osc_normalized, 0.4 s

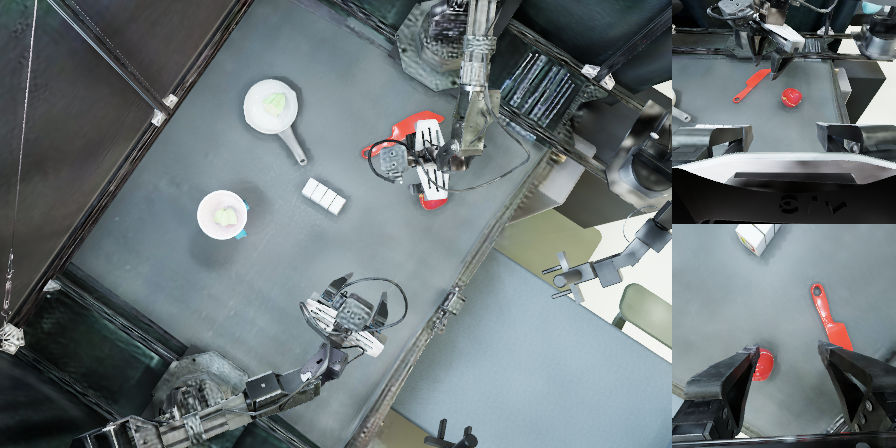R -91 -170 126, 29 19 -94, 64 -77 5, 60. L -143 81 244, 1 -84 -55, -100 -3 2, 60. Camera -99 117 1417, 5 -9 -99, -83 -55 0

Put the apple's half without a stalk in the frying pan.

[-0.283, 0.000, 0.012, -0.008, -0.001, -0.186, -1.00, -0.102, -0.122, -0.045, -0.071, -0.005, -0.005, -0.99]
